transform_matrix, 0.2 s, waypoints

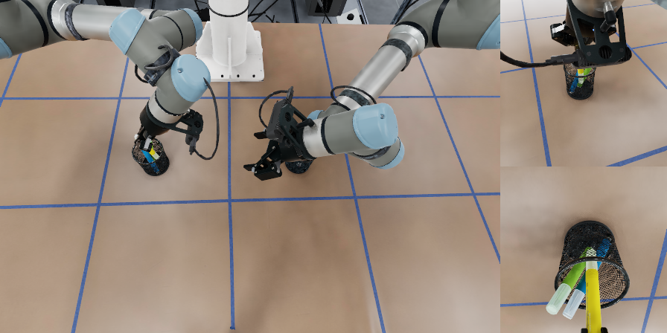R 468 -247 162, -5 -57 -82, 100 -10 1, 14. L 545 47 216, -23 -67 -71, -95 32 0, 87. Camera 849 -1 812, -41 7 -91, 5 100 5
right matrix: 0.084 0.995 -0.048 0.468 0.814 -0.097 -0.573 -0.247 -0.575 0.009 -0.818 0.162; gripper: 0.014
left matrix: -0.225 -0.948 -0.225 0.545 -0.674 0.319 -0.666 0.047 0.703 0.002 -0.711 0.216; gripper: 0.087

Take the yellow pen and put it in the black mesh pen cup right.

right matrix: 0.085 0.995 -0.048 0.468 0.812 -0.097 -0.575 -0.243 -0.577 0.010 -0.817 0.138; gripper: 0.000
left matrix: -0.225 -0.948 -0.225 0.545 -0.674 0.318 -0.666 0.047 0.703 0.002 -0.711 0.216; gripper: 0.088
